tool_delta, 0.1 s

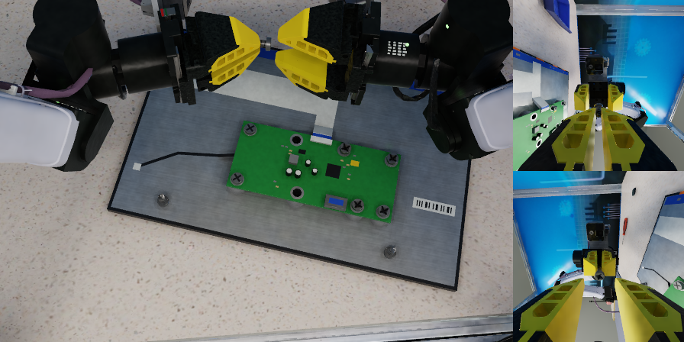R 44 543 358, -99 -1 11, -1 100 -1, 40. L 2 542 361, 97 1 22, 1 -100 2, 6. Camera 711, 2 93 37, 100 -2 0

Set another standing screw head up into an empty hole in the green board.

R496500502500498500501 L494501506500498500494
